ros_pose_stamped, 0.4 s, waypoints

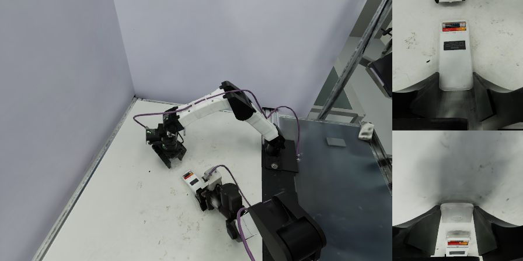R 432 -164 16, 17 -17 -97, -62 -78 3, 50. L 281 -43 18, 69 -63 -36, -67 -74 1, 54. Camera 234 381 826, 12 -67 -73, -98 -19 1
right_pose: {position: {x: 0.4323, y: -0.1642, z: 0.0162}, orientation: {x: 0.939, y: -0.324, z: 0.107, w: 0.053}}
right_gripper: {position: 0.0503}
left_pose: {position: {x: 0.2810, y: -0.0431, z: 0.0184}, orientation: {x: 0.769, y: -0.296, z: 0.527, w: 0.208}}
left_gripper: {position: 0.0540}

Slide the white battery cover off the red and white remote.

right_pose: {position: {x: 0.4380, y: -0.1705, z: 0.0220}, orientation: {x: 0.933, y: -0.327, z: 0.139, w: 0.061}}
right_gripper: {position: 0.0377}
left_pose: {position: {x: 0.2720, y: -0.0298, z: -0.0067}, orientation: {x: 0.791, y: -0.313, z: 0.493, w: 0.182}}
left_gripper: {position: 0.0199}
